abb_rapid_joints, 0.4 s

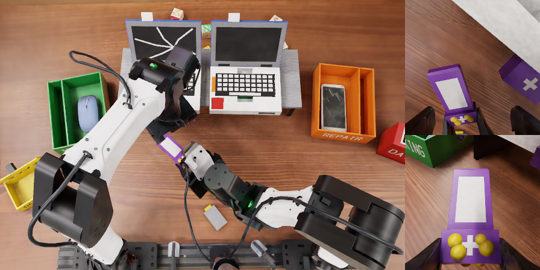R joints 59 99 25 45 10 6, 228 80 71, 58 66 -47, 74 -67 -1, 44. L joints -26 102 83 -71 -1 -61, 293 107 135, 1 -1 -100, 56 -83 1, 65. Camera 24 27 902, 31 1 -95, -2 -100 -2
T_ROB_R: MoveAbsJ [59.2,99.1,25.4,44.6,9.6,5.5], vmax, fine, tool0;
T_ROB_R: g_MoveTo 44.0;
T_ROB_L: MoveAbsJ [-26.5,102.2,83.4,-71.2,-0.8,-61.4], vmax, fine, tool0;
T_ROB_L: g_MoveTo 65.2;

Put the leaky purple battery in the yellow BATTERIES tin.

T_ROB_R: MoveAbsJ [58.2,101.9,28.3,46.4,1.8,0.7], vmax, fine, tool0;
T_ROB_R: g_MoveTo 0.0;
T_ROB_L: MoveAbsJ [-20.4,95.7,77.9,-72.5,2.6,-68.4], vmax, fine, tool0;
T_ROB_L: g_MoveTo 65.8;
